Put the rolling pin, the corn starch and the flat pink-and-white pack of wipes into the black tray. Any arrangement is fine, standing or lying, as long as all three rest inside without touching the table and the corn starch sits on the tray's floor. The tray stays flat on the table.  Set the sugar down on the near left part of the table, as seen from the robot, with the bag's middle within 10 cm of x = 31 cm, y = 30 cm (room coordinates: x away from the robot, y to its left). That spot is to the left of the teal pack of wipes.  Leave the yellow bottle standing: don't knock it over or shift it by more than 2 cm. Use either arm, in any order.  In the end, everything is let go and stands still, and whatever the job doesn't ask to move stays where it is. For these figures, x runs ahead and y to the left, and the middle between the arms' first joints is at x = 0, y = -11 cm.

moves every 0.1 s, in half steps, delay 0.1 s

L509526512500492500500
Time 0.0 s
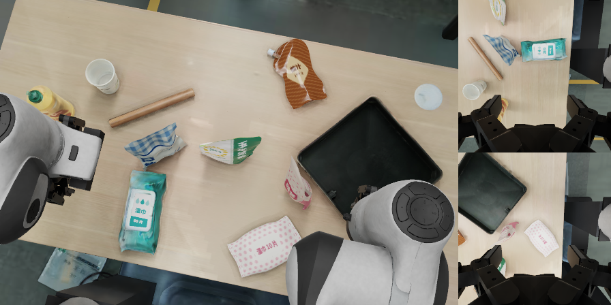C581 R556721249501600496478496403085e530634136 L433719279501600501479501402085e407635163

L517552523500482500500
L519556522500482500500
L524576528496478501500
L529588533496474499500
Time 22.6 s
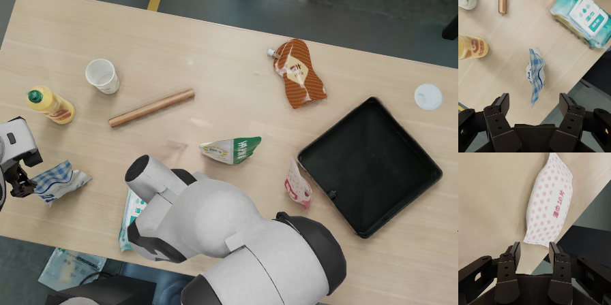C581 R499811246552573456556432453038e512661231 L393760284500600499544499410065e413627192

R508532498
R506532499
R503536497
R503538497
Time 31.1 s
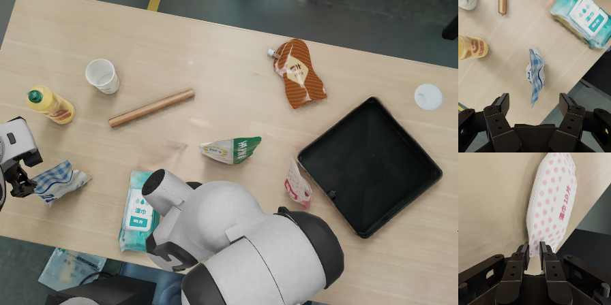C581 R507818239554572456555431454012e513664233 L393760284500600499544499410065e413627192

R494360501504500507489
R497338495502500508489
R501326494502500508489
R505326493502500508490
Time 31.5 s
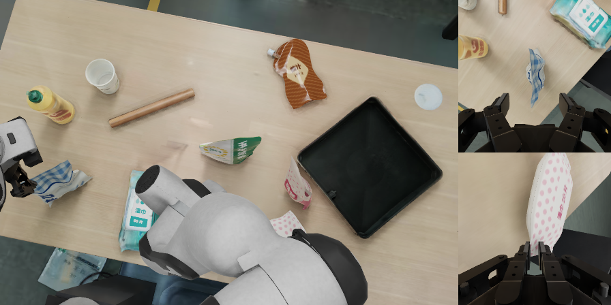C581 R507800241553574459557432453011e517651223 L393760284500600499544499410065e413627192

R525336501502500508490
R541346508502500508490
R559386516500500508490
R568420522500500508490
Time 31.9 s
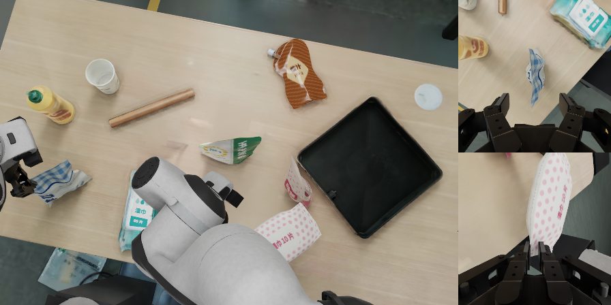C581 R511777243553575462559434453011e523637206 L393760284500600499544499410065e413627192

R573448523498502509490
R550474516497502507490
R554490521497500507490
R560500530
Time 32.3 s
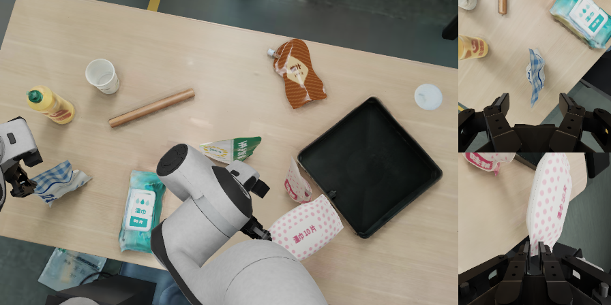C581 R522769247551577461560436452011e528633198 L393760284500600499544499410065e413627192

R570506542501496504490
R555506535501496506490
R555512539501496506490
R558518543503496505490
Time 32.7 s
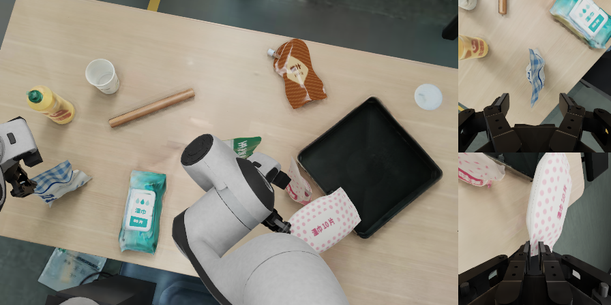C581 R532768251551577461561436453010e530633198 L393760284500600499544499410065e413627192

R568522549503496505490
R551522538501496506490
R556526541501496506490
R559530547501496506490
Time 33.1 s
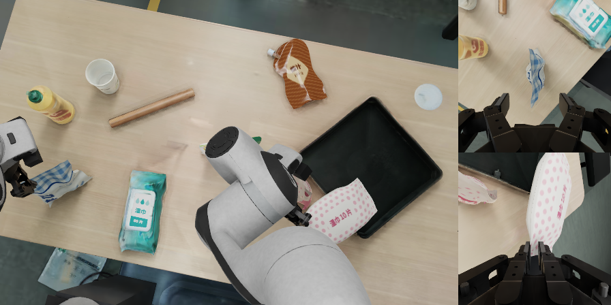C581 R542769256550578463562438452010e533633200 L393760284500600499544499410065e413627192

R569532553501496506490
R553528546499498506490
R556528551499498506490
R560530559501496504490
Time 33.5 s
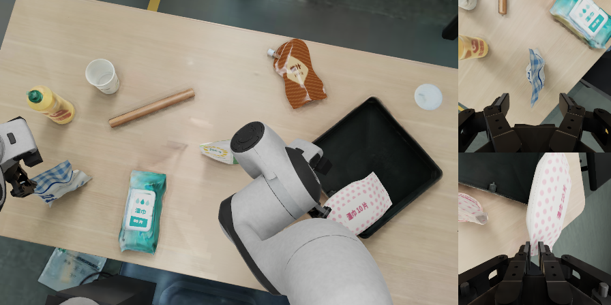C581 R552772259549579464563439453010e535634202 L393760284500600499544499410065e413627192

R570532567501496504490
R553528556
R557532557501496504490
R561538563501496504490
